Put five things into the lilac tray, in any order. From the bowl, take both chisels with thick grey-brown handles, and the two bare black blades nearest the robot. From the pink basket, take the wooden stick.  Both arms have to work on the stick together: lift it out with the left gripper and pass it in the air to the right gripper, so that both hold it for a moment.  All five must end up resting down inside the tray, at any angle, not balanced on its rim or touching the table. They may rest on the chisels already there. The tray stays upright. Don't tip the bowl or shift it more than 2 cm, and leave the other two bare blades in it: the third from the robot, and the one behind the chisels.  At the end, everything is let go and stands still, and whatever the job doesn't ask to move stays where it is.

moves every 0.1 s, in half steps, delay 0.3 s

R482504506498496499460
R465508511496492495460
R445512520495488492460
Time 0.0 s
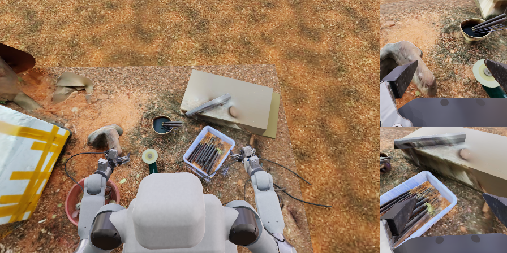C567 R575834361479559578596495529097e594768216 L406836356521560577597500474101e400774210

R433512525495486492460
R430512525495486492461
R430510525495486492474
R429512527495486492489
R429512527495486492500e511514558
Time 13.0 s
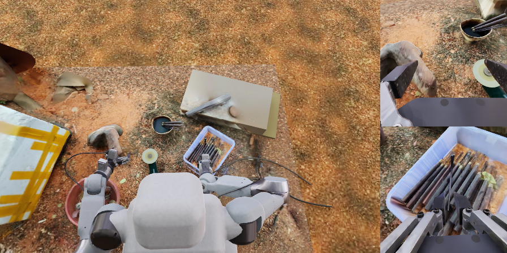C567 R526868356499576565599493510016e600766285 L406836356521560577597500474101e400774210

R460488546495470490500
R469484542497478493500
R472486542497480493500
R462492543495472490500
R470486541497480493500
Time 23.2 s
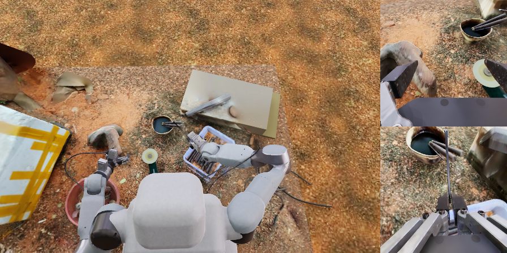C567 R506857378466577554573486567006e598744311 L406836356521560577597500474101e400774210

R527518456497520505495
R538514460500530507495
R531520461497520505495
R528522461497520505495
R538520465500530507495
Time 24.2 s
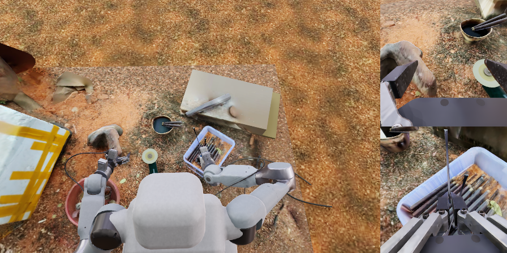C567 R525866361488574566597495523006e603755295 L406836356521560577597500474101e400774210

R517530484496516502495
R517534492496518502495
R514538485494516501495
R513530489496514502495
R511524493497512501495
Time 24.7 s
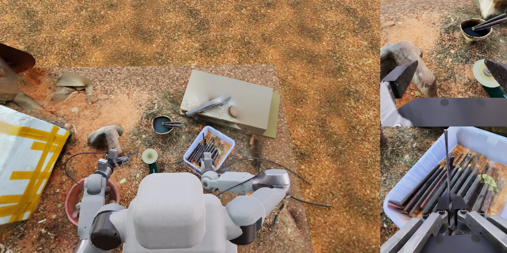C567 R530873356500576565600499502006e601762290 L406836356521560577597500474101e400774210

R509520494497508501495
R507518493499508502495
R509518494499508502495e492514486
R505520491497506501495
R506518494497506501495
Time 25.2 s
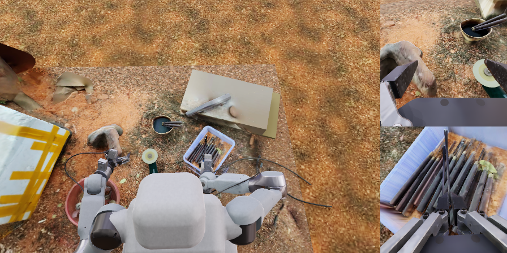C567 R532878355505577563600500492006e598766289 L406836356521560577597500474101e400774210

R505512496
R502506497
R502504497
R502504497
R502504497
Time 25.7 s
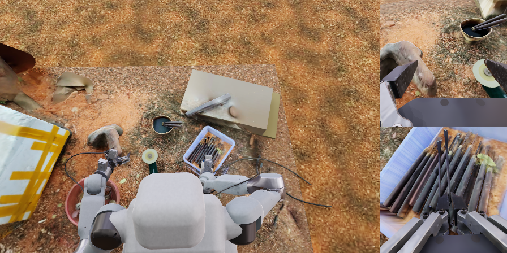C567 R533881354506578562599501489006e597768288 L406836356521560577597500474101e400774210

R502504497
R501502498
R499502497
hold
R500500500500500500523
R500498500501500498523
R501482498500496496519
R499466497502488492506
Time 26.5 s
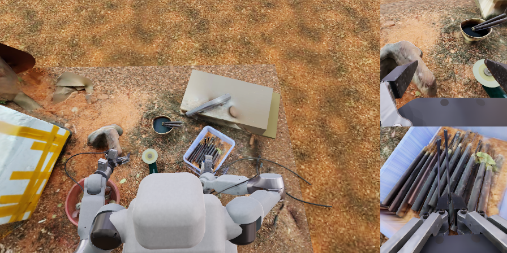C567 R533882354507578562599501488009e597767288 L406836356521560577597500474101e400774210

R493440500506478487500
R491426499506472483500
R476442513509468482500
R467464527509468482500e497492517
R463482534507468481500e486500519
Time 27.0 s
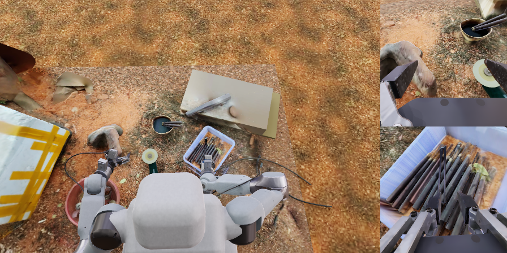C567 R533872353506576565600491501028e599764289 L406836356521560577597500474101e400774210

R465488542507468481500
R465490546508468479500
R470490545509470477500
R467490543508470479500
R468492544508468479500
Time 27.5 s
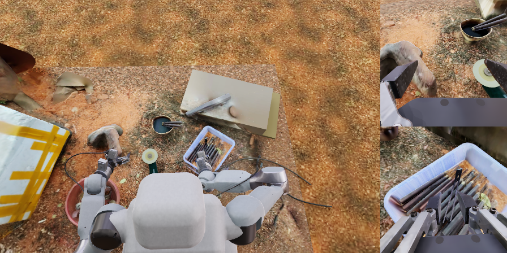C567 R524866362499571571592473529028e598761295 L406836356521560577597500474101e400774210

R467490546508468479500
R470490545508470479500
R467490546508468479500e482492526
R468492544509468477500e482490526
R471492543509470477500
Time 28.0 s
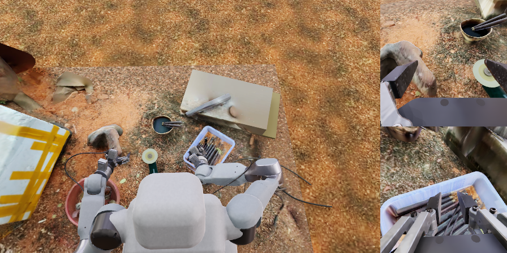C567 R515864372490567574574456550028e593759304 L406836356521560577597500474101e400774210

R467488546508470479500
R471490548508470479500
R471490548511468478500
R470490545509468477500
R472490546508470479500
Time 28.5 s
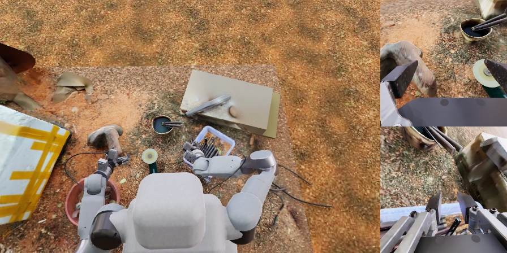C567 R505862383481564574548440564028e587755312 L406836356521560577597500474101e400774210

R470488549510470480500
R475490545508470479500
R487494529507482485500
R490494527506484487500
R486502522505480484500
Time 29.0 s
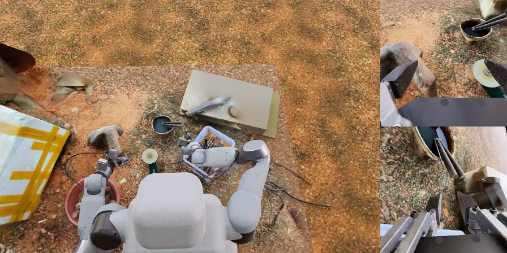C567 R496860393471563572516429569028e579748322 L406836356521560577597500474101e400774210

R487496529508480486500
R496496518504490493500
R500504512502490492500
R497506512504486490500
R497508517505486489500
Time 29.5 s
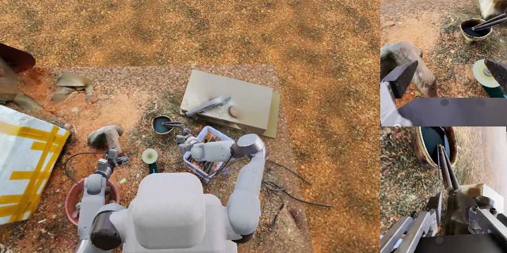C567 R493860398468563570501426567028e574744326 L406836356521560577597500474101e400774210

R500508516505486489500
R498502511504490493500
R503502511504492493500
R498506511504488493500
R496504510503492495500
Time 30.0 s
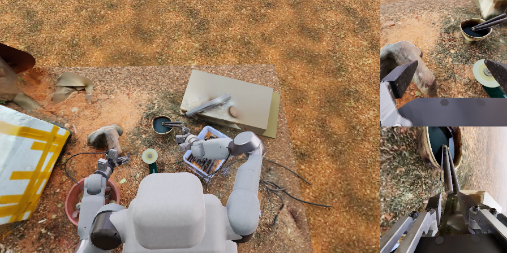C567 R491862400465564568488425565028e571743328 L406836356521560577597500474101e400774210

R505500508
R502498504
R502498504
hold
hold
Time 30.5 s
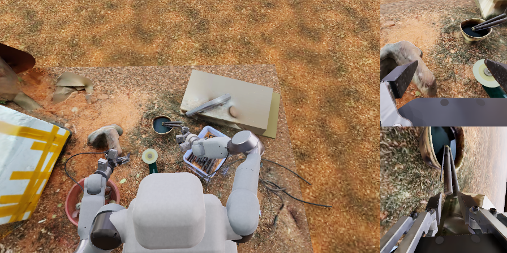C567 R491862401463564567483424563028e569742329 L406836356521560577597500474101e400774210

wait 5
R494512510
R490522520
R493518512
R495516511
R493516512
R490516513
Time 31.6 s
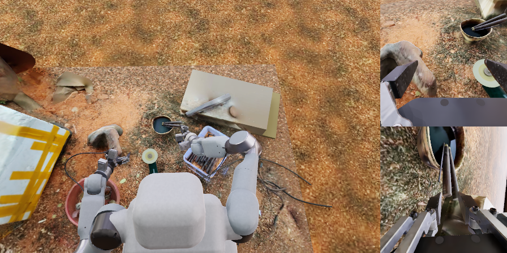C567 R490865404463564567482424563028e566744329 L406836356521560577597500474101e400774210

R495514511e497522489
R498510508e503520488
R500510504
R499512506
R493512507
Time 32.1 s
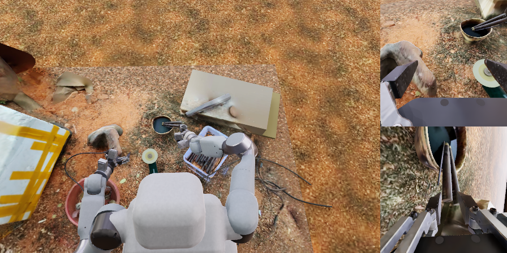C567 R488868407463564567482424562028e563747328 L406836356521560577597500474101e400774210

R492510505
R498506503
R498504499
R498504496
R496502495
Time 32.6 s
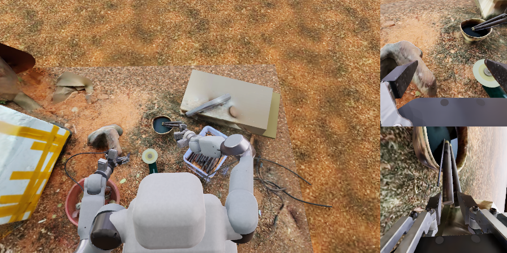C567 R487869409464564568482424562028e561750328 L406836356521560577597500474101e400774210

R498502496
R498502496
R498502496
R498502496
R498502496
R498502496
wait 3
R501502498500498500472
R502504497500498500472
R504494498498500499483
R508484498499500497490
R511464497502500501490
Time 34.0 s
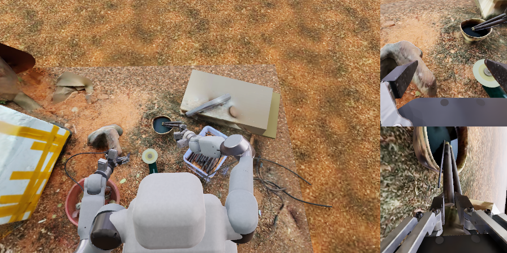C567 R486870408463564567483424563011e562749328 L406836356521560577597500474101e400774210

R511450497503500507490e550480495
R512440491506500518490e569486483
R510432483506500529490
R508446479503500525490
R506458483505500519490
